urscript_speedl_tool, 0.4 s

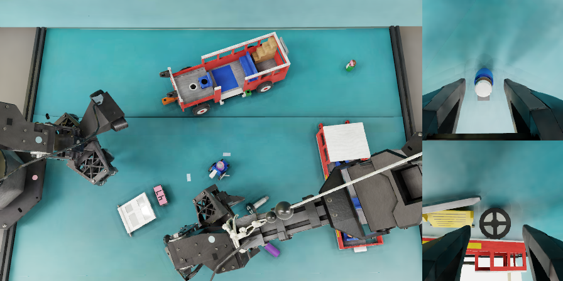R 64 782 83, 56 74 38, -55 -1 83, 44. L -239 775 208, 20 97 16, 63 -1 -78, 33. Camera 809, -1 96 29, 100 1 0

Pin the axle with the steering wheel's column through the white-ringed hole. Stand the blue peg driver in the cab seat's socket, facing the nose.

speedl(in_tool([0.010, -0.008, 0.025, 0.00, -0.05, -0.03]), a=5) # right
rq_move(70) # right
speedl(in_tool([0.005, 0.008, 0.008, -0.01, 0.01, 0.02]), a=5) # left
rq_move(112) # left
